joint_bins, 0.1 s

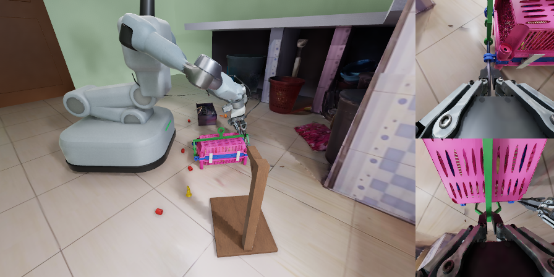R joints 2 66 -69 78 -55 26 -52, 539 -49 166, 30 6 -95, -18 98 0, 11. L joints 27 -66 21 -47 -5 -1 52, 538 65 90, 15 -66 -73, -98 -19 -4, 8. Camera 328 -1060 712, -2 87 -49, 100 3 0

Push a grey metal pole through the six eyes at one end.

128 128 128 128 128 128 128 0 128 128 128 128 128 128 128 53
